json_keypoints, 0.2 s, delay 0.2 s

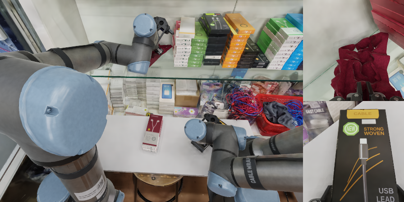R 294 -251 23, 36 -38 -85, -72 -69 0, 88. L 637 26 321, 71 -6 -70, -47 -78 -41, 10. Camera -119 -6 773, 66 4 -75, 4 -100 -2
{"right": {"points": [250.8, -205.3, 125.6, 333.2, -213.7, 23.5, 255.2, -287.8, 23.3]}, "left": {"points": [551.3, 33.2, 405.1, 629.5, 14.2, 314.9, 643.6, 37.7, 327.2]}}

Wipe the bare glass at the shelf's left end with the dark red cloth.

{"right": {"points": [250.6, -205.5, 125.4, 333.0, -213.8, 23.2, 255.1, -288.0, 23.0]}, "left": {"points": [518.2, 31.2, 405.0, 598.3, 16.4, 316.3, 607.8, 32.2, 324.5]}}
